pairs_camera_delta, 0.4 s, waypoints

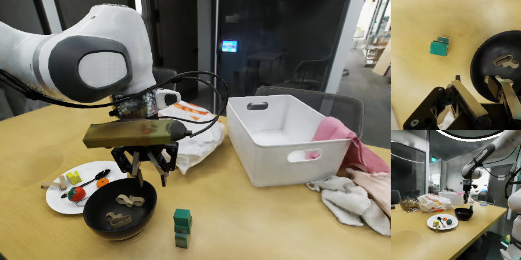R -98 117 481, 7 89 44, -100 5 6, 52. Camera 457, -2 -88 -47

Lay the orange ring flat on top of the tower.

position x=-156 y=-25 z=+107 rotation rx=+0.8 ry=-18.0 rz=-5.8 grip=+1
